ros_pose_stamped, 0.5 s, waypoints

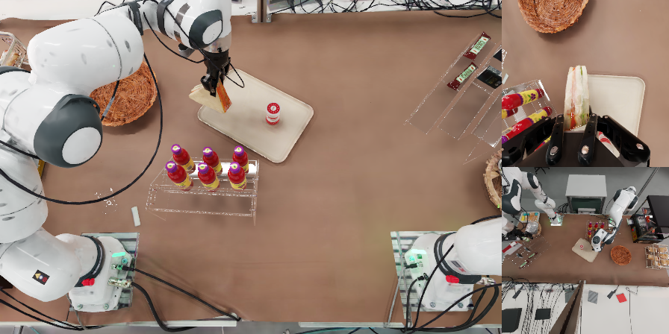R 535 -361 160, -20 11 -97, 86 -46 -22, 41. Camera -34 -499 1008, 33 3 -94, 0 -100 -3
pose: {position: {x: 0.5354, y: -0.3608, z: 0.1604}, orientation: {x: -0.852, y: -0.512, z: 0.058, w: 0.097}}
gripper: {position: 0.0408}

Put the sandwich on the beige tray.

pose: {position: {x: 0.5248, y: -0.4277, z: 0.1328}, orientation: {x: -0.839, y: -0.532, z: 0.063, w: 0.098}}
gripper: {position: 0.0010}
